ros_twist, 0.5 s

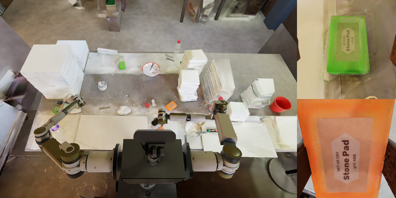R 353 -81 76, -1 1 -100, 58 -82 -1, 57. L 538 776 82, 6 70 -71, 100 -10 -1, 84. Camera -149 40 1368, 52 -3 -85, -1 -100 3

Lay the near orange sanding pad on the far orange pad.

right_twist: {linear: {x: 0.024, y: -0.012, z: 0.022}, angular: {x: -0.02, y: 0.00, z: -0.20}}
right_gripper: {position: 0.016}
left_twist: {linear: {x: 0.000, y: 0.000, z: 0.000}, angular: {x: 0.00, y: 0.00, z: 0.00}}
left_gripper: {position: 0.084}
